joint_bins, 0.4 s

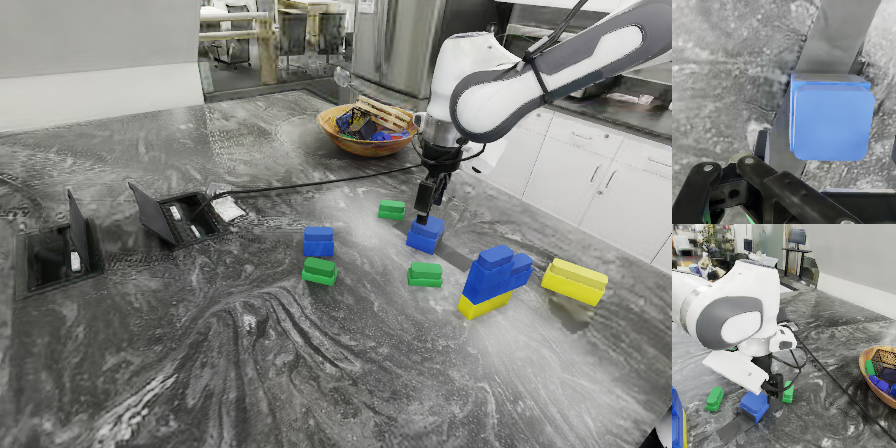R joints -17 7 8 -122 -1 129 -12, 552 -90 74, 0 0 -100, -3 100 0, 88. Camera 375 574 499, 43 -70 -57, -84 -55 4

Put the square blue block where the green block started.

128 128 128 124 128 132 128 253
